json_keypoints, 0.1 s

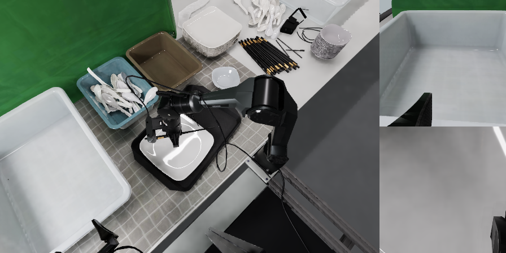R 289 -88 66, 0 0 -100, 85 -52 1, 6. L 184 305 193, 98 4 -18, 3 -100 -2, 98. Camera 34 60 774, 31 -28 -91, -66 -75 0
{"right": {"points": [288.6, -87.3, 185.7, 277.9, -81.1, 65.6, 300.3, -94.7, 65.8]}, "left": {"points": [65.9, 300.8, 213.9, 185.7, 245.9, 191.2, 182.0, 364.1, 193.8]}}

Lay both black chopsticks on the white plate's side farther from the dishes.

{"right": {"points": [288.4, -82.1, 185.3, 280.5, -76.7, 65.2, 296.8, -88.3, 65.3]}, "left": {"points": [65.8, 300.9, 214.0, 185.7, 245.2, 191.2, 182.0, 364.9, 194.1]}}
